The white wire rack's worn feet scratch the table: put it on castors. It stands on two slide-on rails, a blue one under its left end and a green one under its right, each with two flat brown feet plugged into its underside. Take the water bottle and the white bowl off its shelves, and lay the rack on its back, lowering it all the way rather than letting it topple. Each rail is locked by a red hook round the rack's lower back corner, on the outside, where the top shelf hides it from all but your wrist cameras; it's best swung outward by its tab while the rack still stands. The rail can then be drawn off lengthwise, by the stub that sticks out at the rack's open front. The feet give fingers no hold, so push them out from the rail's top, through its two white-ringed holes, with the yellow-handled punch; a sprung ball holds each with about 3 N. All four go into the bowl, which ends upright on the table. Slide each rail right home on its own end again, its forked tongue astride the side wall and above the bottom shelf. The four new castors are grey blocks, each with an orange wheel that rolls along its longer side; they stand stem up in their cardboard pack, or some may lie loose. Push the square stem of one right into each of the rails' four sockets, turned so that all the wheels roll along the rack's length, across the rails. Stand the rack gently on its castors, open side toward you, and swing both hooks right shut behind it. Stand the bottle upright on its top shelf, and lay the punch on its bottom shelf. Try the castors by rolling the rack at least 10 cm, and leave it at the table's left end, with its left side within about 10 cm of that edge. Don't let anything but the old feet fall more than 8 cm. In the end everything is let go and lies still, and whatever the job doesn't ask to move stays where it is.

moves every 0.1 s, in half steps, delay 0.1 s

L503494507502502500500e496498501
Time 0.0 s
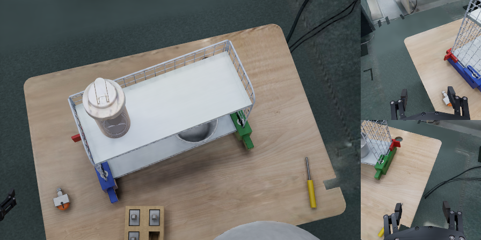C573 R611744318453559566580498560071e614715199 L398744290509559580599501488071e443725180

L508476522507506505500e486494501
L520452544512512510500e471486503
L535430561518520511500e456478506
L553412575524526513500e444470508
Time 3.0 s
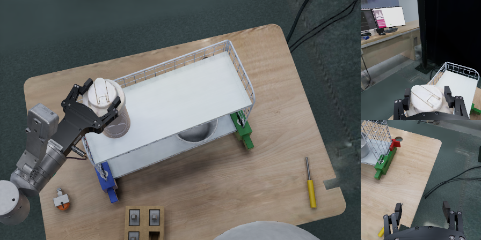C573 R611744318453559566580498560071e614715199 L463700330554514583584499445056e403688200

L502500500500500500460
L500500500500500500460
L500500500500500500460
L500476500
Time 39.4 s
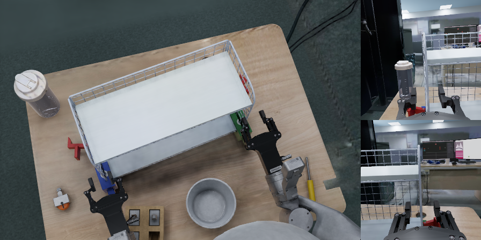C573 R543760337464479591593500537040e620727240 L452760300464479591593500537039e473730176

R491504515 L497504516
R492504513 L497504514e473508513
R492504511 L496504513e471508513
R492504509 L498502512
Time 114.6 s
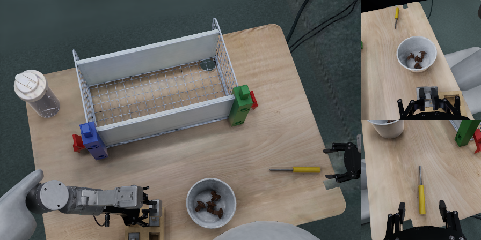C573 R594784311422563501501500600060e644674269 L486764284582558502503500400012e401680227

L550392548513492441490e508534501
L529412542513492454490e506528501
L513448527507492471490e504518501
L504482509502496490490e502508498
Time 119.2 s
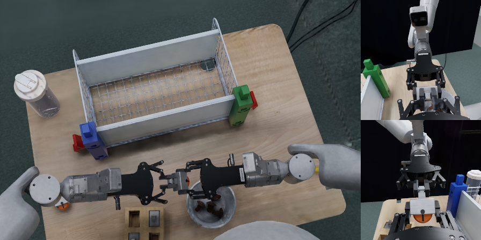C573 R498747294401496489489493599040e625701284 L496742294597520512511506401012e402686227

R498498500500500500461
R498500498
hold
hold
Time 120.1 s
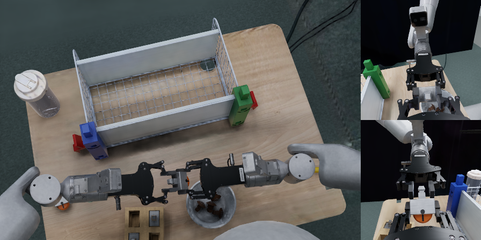C573 R498747294401496489489493599040e625701284 L496742294597520512511506401030e402686227

hold
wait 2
L484484499
L468468496
L460450497502500500527
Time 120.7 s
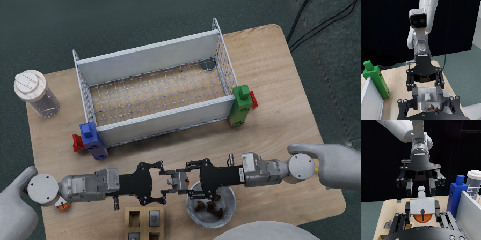C573 R498747293401496489489493599040e625701284 L494740293597519511510506401032e402685226

L460436497502500500527
L476458500502498500518
L491486502
hold
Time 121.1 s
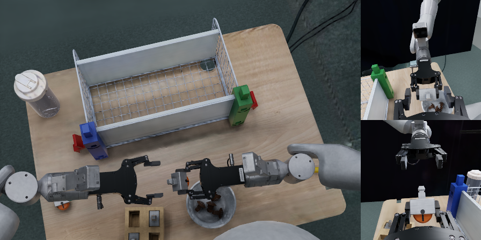C573 R498747293401496489489493599040e625701284 L488731293597519512510507401059e400680221

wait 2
R497500506498502500490e498504498
R484506523494512499490e495514493
R471512548489526496490e493528484
R465524567481540492490e491540474
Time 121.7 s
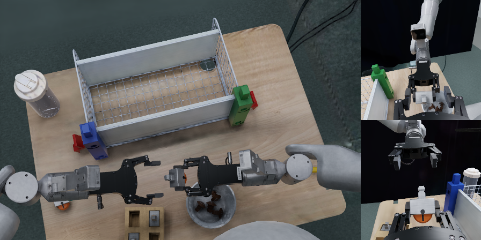C573 R496748297400497496496496600040e624703283 L489731293597519512511507401059e400680221

R469534580476550489490e491550462
R484550589470556484490e489558449
R509568593467562480490e489560437
R543588589464566475490e489558427
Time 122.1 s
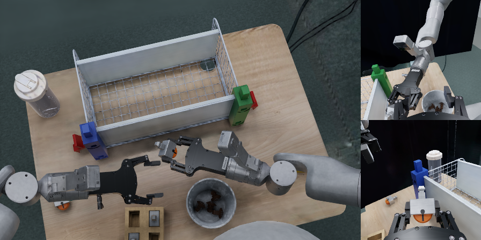C573 R491756317406511533534511593040e622713275 L488731293597519512511507401059e400680221

R575604577463568471490e491554417
R608614556463568467490e492548411
R633616530464564463490e492538409
R647612507464556463490e496528412
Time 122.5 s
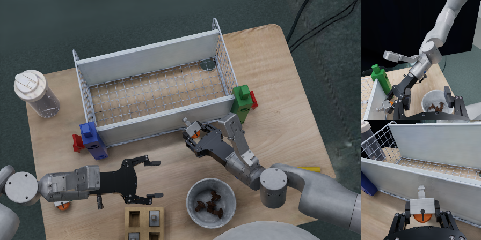C573 R510778333438542566577517561040e620723260 L488731293597519512511507401059e400680221

R649598487468548464490e497518418
R635578474474538467490e497512428
R605556470480528476490e498506445
R565532479488518488490e498502467
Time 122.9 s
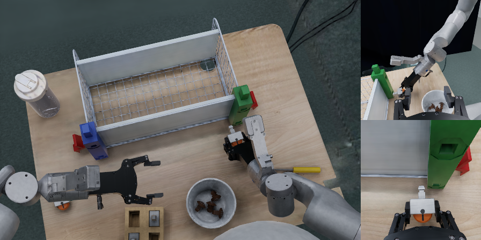C573 R538796332475568569595503531040e620727245 L488731293597519512511507401059e400680221

R525514488495506495490e501500486
R505502497
hold
hold
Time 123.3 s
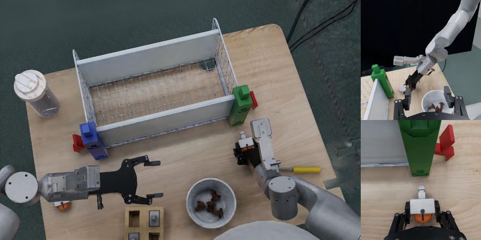C573 R544799329481571568597501526040e619727242 L488731293597519512511507401059e400680221

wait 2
R498502512502502500508
R496504522
R494504523504502501500
R494500521
R492502519
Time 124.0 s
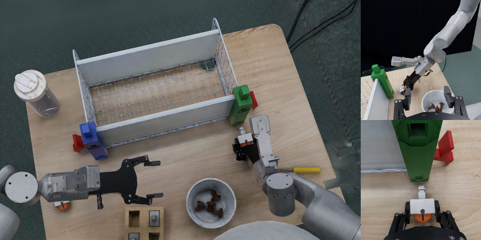C573 R543799332482570569597500525040e618728242 L488731293597519512511507401059e400680221

R494500519
R495500517
R495500515
R496500513
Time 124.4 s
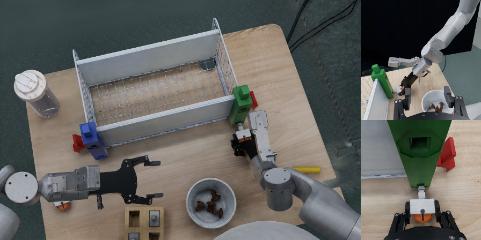C573 R542799336482570569597500525040e616729244 L488731293597519512511507401059e400680221

R497500514
R497500514
R498500512
R498502512
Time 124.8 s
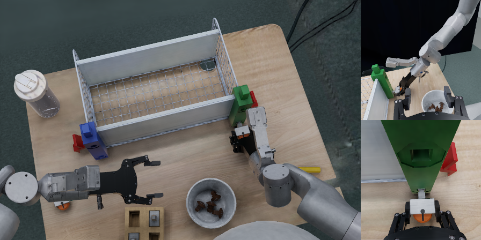C573 R542799338482570569597500525040e615729246 L488731293597519512511507401059e400680221

R498502510
R498502510
R498500510
R498500510
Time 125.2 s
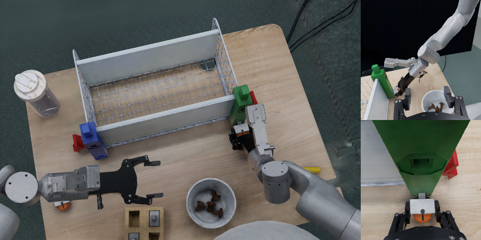C573 R541799340482570570597500525040e614730247 L488731293597519512511507401059e400680221

R498502510
R498502512
R498500512
R498500510
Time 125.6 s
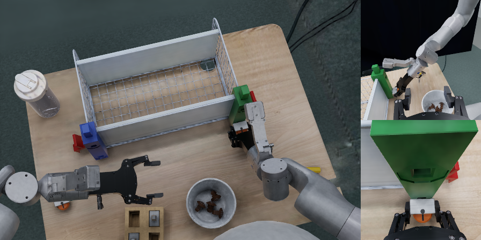C573 R541799342482570569597500525040e613730248 L488731293597519512511507401059e400680221

R499500508
R499500506
hold
hold
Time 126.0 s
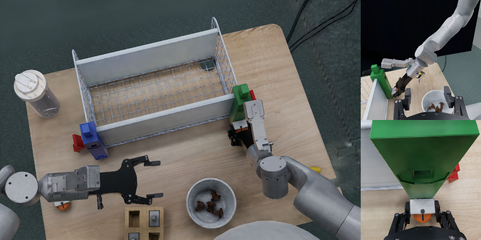C573 R540799343482570569597500525040e613730249 L488731293597519512511507401059e400680221

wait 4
R500502500500500500514
R500502500500500500514
R500500498500500500510
hold
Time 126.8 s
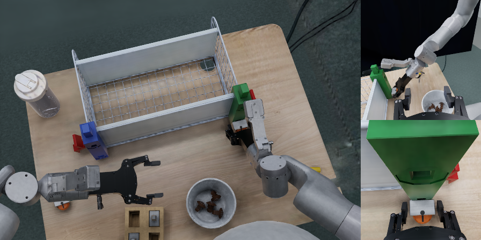C573 R540799343482570569597501525052e613730249 L488731293597519512511507401059e400680221

hold
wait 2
R506486479
R512470459
R515466450498498500507
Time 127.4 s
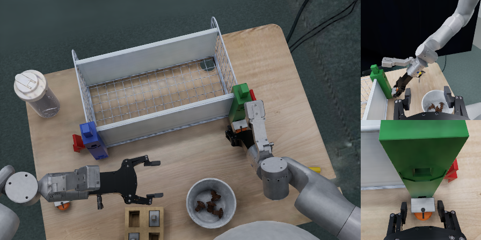C573 R541797341482569570597501525054e614730247 L488731293597519512511507401059e400680221

R515464452498498500507
R513464460500500498505
R510464465
R506480481
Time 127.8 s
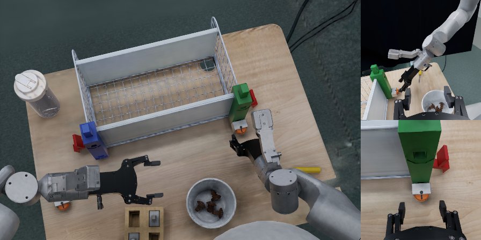C573 R543789332482569570597501525060e620726242 L488731293597519512511507401059e400680221

R503496492
hold
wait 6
L497514495499500504500e500498498
L489550482495500515500e499498496
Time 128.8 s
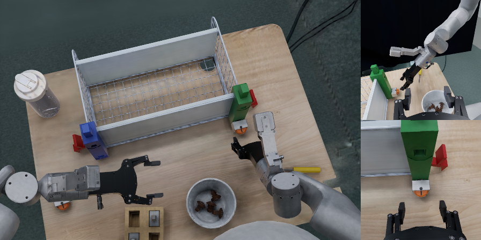C573 R544787331482570570597500525060e621725241 L488731292597520512511507401059e400680221

L476594465491502529500e499496492
L463624448489504537500e498496489
L451642434490504543500e498494487
L439644424492504545500e499492486
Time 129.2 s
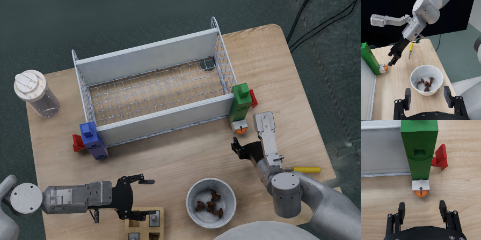C573 R544787331482570570597500525060e621725241 L484748286592538509508504400059e400680219

L436630419492506541500e499492486
L438608426493508537500e498496487
L448582440495508530500e500496490
L468548462497504516500e499498494
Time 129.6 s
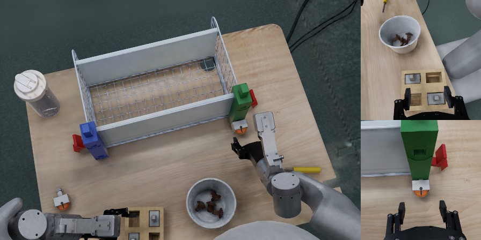C573 R544787331482570570597500525060e621725241 L470778269574567501501501400059e399678216

L487518483e501498496
L496504497
hold
hold
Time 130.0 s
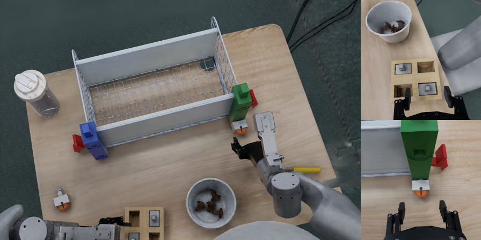C573 R544787331482570570597500525060e621725241 L467782266571570500500500400059e399678216

hold
L513528498500498500474
L523556494500498500474
L531568487500500500482
L520542491
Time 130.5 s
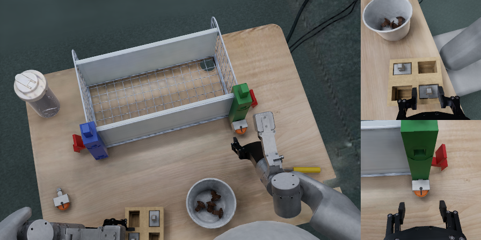C573 R544787331482570570597500525060e621725241 L469789266571571502502501400035e400681219

L510514492498500498466
L500502498498500498466
L502500500500500500478
L502500500500500500489
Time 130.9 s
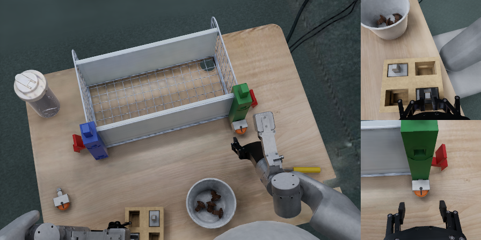C573 R544787331482570570597500525060e621725241 L471793265571570502502500400012e401684221

L502500500500500500489
L500500500500500500489
L500470500
L500442500
L501426504
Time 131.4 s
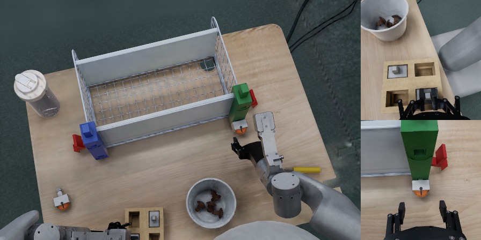C573 R544787331482570570597500525060e621725241 L471789264571571501502500400012e400682220

L501426504
L501454506
L501484506
hold
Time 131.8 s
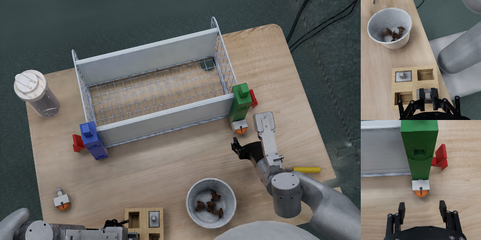C573 R544787331482570570597500525060e621725241 L471779264571571502502500400012e399677213

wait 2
L514488503499500494490e500502502
L543464510500504476490e502512509
L576430518504506456490e503524517
L593402527509506443490e507534520
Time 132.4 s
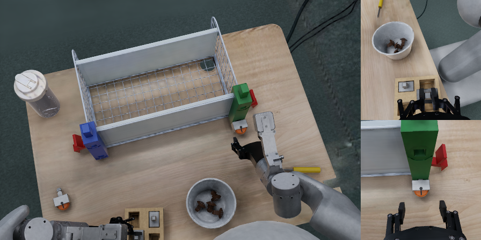C573 R544787331482570570597500525060e621725241 L477772266579561501501501400012e399679214

L592380533512506433490e509544520
L574372538519504432490e511548518
L550384538521500439490e512546512
L529408532519496451490e513540506
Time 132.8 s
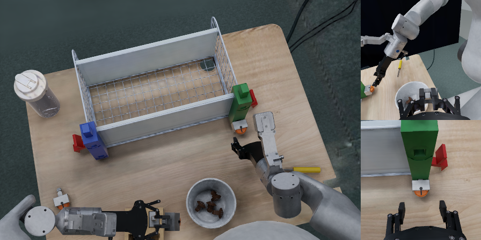C573 R544787331482570570597500525060e621725241 L494747274598518502500512401012e401686218

L513444519512496470490e508526501
L503480505504500489490e504510501
hold
hold
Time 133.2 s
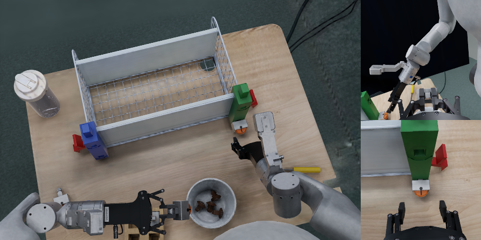C573 R544787331482570570597500525060e622725241 L496737277600499504504519402012e402691219

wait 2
R497496504500498502500e502498500
R488488508505496507500e506496503
R477476514512490512500e511490504
R467466514518484515500e517486505
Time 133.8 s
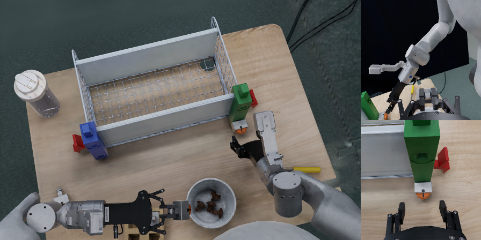C573 R542785332478567571596503527060e622725242 L497737277600499504504519402012e403691219

R457454512521478520500e523482508
R448442509526472523500e526478511
R442430497530466524500e528474511
R437424480531458522500e530470512
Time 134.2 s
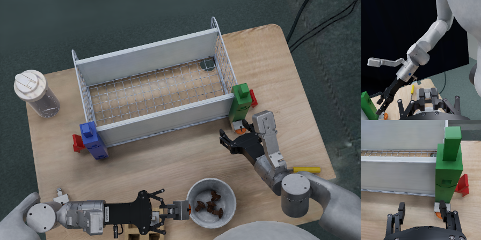C573 R531774334455549575588512545060e627721243 L497737277600499504504519402012e403691219

R436418460533450522500e532468512
R438416438535446521500e532464512
R445424415534442516500e530464514
R452432394532440514500e528464513
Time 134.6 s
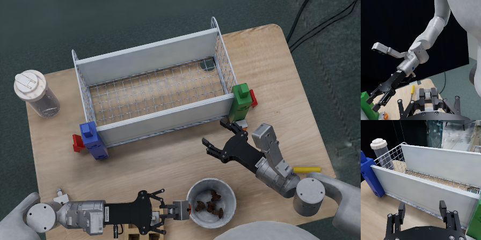C573 R517756323423521560563509577060e633714245 L497737277600499504504519402012e403691219

R467442382530440512500e526464513
R481456372529440509500e522466512
R496470375527444507500e521468510
R506484387522452504500e517472509
